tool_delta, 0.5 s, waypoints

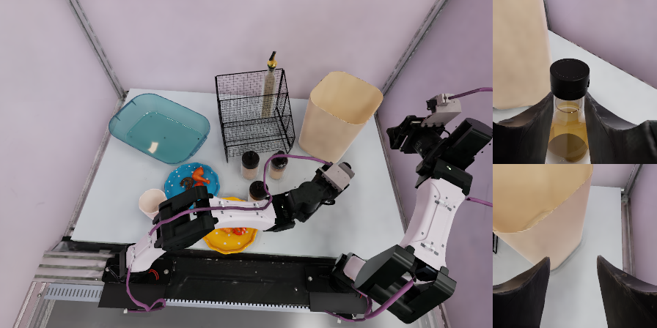R 438 559 452, -6 27 96, 100 1 6, 45. L 285 649 362, 74 -4 67, 67 8 -74, 28. Camera 864, 2 86 51, 100 -2 0

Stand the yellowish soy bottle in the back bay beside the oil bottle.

R500500501500500500501 L596474502501507497488
